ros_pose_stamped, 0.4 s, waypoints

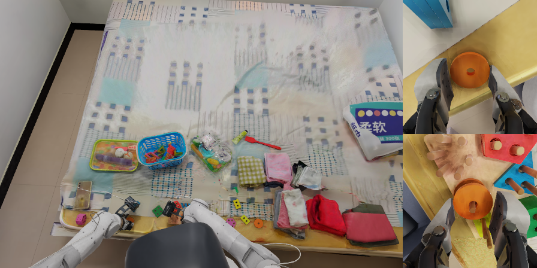R 328 21 49, 13 25 -96, 89 -46 0, 42. L 333 305 12, 21 -19 -96, -65 -76 1, 43. Camera 55 -38 1428, 47 -3 -88, -6 -100 0
right_pose: {position: {x: 0.3282, y: 0.0209, z: 0.0491}, orientation: {x: -0.845, y: -0.516, z: -0.120, w: 0.074}}
right_gripper: {position: 0.0422}
left_pose: {position: {x: 0.3326, y: 0.3053, z: 0.0118}, orientation: {x: 0.929, y: -0.340, z: 0.132, w: 0.052}}
left_gripper: {position: 0.0430}

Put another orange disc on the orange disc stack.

right_pose: {position: {x: 0.3274, y: 0.0201, z: 0.0354}, orientation: {x: -0.846, y: -0.515, z: -0.118, w: 0.074}}
right_gripper: {position: 0.0572}
left_gripper: {position: 0.0368}
